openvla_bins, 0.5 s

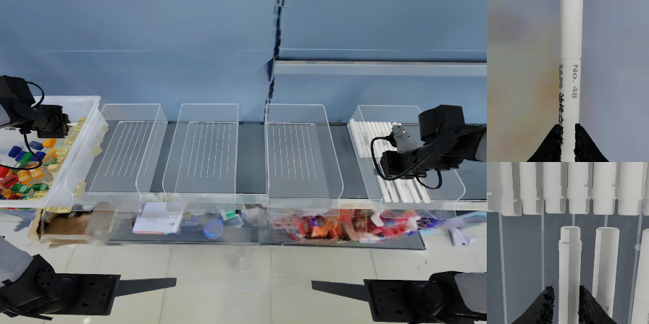R 407 28 595, -10 26 96, 99 8 8, 20. L -616 -131 698, -26 -8 96, 0 -100 -8, 12. Camera 560, -1 -49 -87

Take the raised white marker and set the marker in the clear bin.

129 101 81 128 128 128 51 136 113 66 127 130 129 13
